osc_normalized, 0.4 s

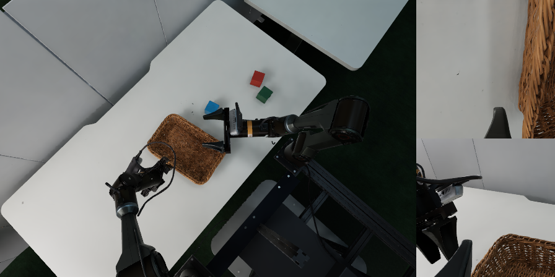R 290 -116 241, 73 67 -13, 64 -73 -23, 98. L 315 93 123, -13 -42 -90, 10 -91 41, 59. Camera 154 29 1018, 14 -16 -98, -75 -66 0

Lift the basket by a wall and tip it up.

[-0.001, 0.004, -0.001, -0.005, 0.002, 0.000, -1.00, 0.033, -0.053, -0.071, -0.011, 0.013, 0.015, -0.20]
